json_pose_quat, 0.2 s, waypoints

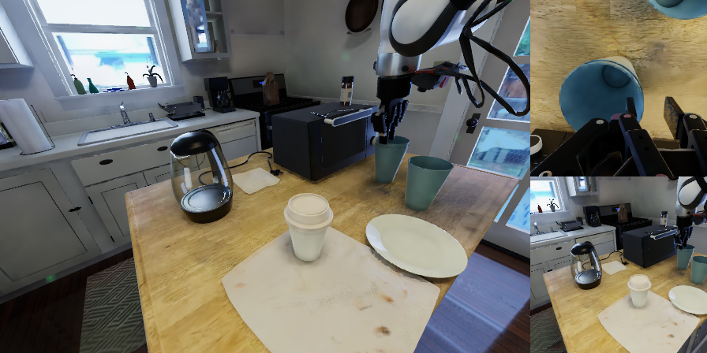R 610 -202 159, -1 -14 -99, 5 99 -14, 33. Camera 376 410 353, 71 -53 -46, -62 -78 -7
{"arm": {"position": [0.610, -0.202, 0.159], "rotation": [0.005, -0.027, -0.997, 0.070], "gripper": 0.033}}

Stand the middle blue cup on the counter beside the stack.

{"arm": {"position": [0.615, -0.208, 0.143], "rotation": [0.003, -0.028, -0.997, 0.071], "gripper": 0.026}}
